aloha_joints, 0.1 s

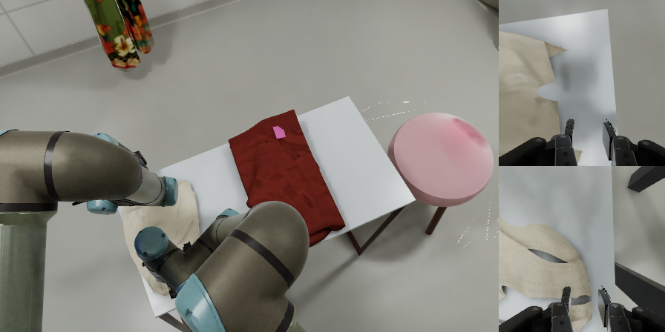R joints 136 -23 90 -153 -87 -59, 320 247 58, -11 -3 -99, -96 -28 11, 33. L joints 85 -21 95 -173 -100 75, 645 330 55, 14 -19 -97, 98 18 10, 34. Camera 74 52 1335, 42 -3 -91, -6 -100 0
[1.486, -0.370, 1.655, -3.012, -1.754, 1.314, 0.39, 2.376, -0.408, 1.579, -2.663, -1.520, -1.038, 0.38]

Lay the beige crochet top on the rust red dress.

[1.487, -0.364, 1.646, -3.011, -1.754, 1.315, 0.39, 2.375, -0.404, 1.575, -2.666, -1.519, -1.038, 0.38]
